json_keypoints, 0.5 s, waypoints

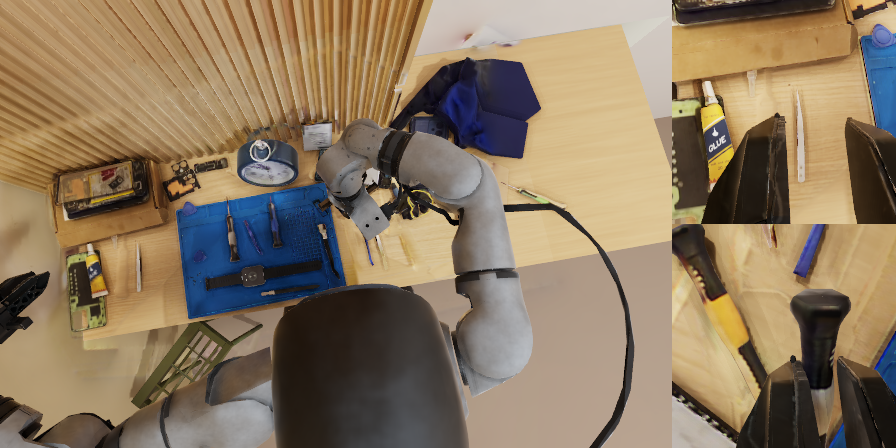R 227 -34 54, -20 -11 -97, -46 89 -1, 12. L 176 447 204, 65 -19 -74, -13 -98 15, 20. Camera 105 17 704, 16 -3 -99, -16 -99 0
{"right": {"points": [250.5, -20.9, 170.9, 233.8, -48.6, 54.3, 219.3, -20.3, 54.0]}, "left": {"points": [97.6, 470.0, 292.3, 173.0, 427.2, 206.9, 178.0, 466.9, 201.1]}}

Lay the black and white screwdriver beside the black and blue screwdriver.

{"right": {"points": [249.9, -11.8, 173.7, 231.9, -31.5, 56.3, 223.5, -13.4, 56.2]}, "left": {"points": [97.6, 470.2, 292.3, 173.0, 427.3, 206.9, 178.1, 466.7, 201.0]}}
